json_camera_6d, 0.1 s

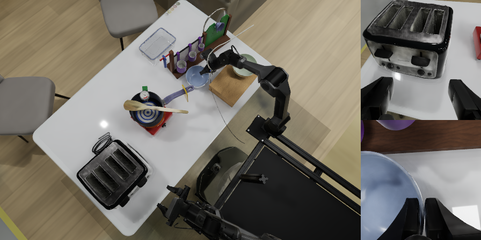R 144 -286 1215, -36 7 93, 77 -54 34, 4. L -61 314 863, -77 -22 60, 48 -83 30, 60. Camera 1154, 0 -25 -97
{"right": {"position": [0.144, -0.286, 1.215], "rotation": [-0.528, -0.838, -0.138, 0.769, -0.541, 0.340], "gripper": 0.004}, "left": {"position": [-0.061, 0.314, 0.863], "rotation": [-0.427, -0.516, -0.742, 0.476, -0.826, 0.301], "gripper": 0.060}}

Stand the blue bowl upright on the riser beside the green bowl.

{"right": {"position": [0.144, -0.288, 1.204], "rotation": [-0.528, -0.838, -0.138, 0.769, -0.541, 0.340], "gripper": 0.000}, "left": {"position": [-0.061, 0.314, 0.863], "rotation": [-0.427, -0.517, -0.742, 0.476, -0.826, 0.301], "gripper": 0.060}}
